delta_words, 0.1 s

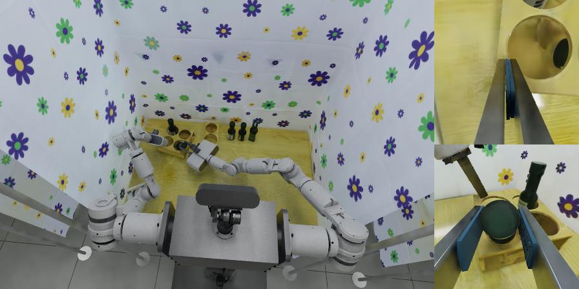R -173 1172 688, -76 27 58, 58 -9 81, 32. L -320 1220 737, 11 91 41, 97 0 -26, 0. Camera 1298, 0 86 51, 100 0 0

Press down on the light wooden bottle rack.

R right 0 tipaway 0 close 15
